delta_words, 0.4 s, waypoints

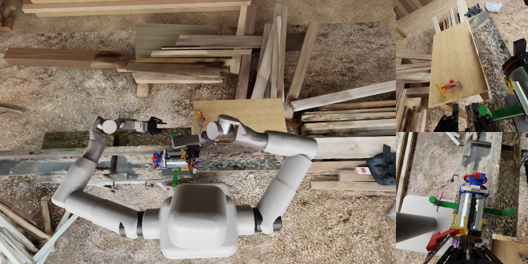R -57 970 228, -51 85 -13, -20 3 98, 4. L -182 1027 376, 87 48 12, -7 36 -93, 20. Camera 1349, -1 95 32, 100 1 0

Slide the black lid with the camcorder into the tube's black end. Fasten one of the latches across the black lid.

R left 36 down 65 near 43 cw 3 tipright 9 close 4 L tipaway 0 open 1
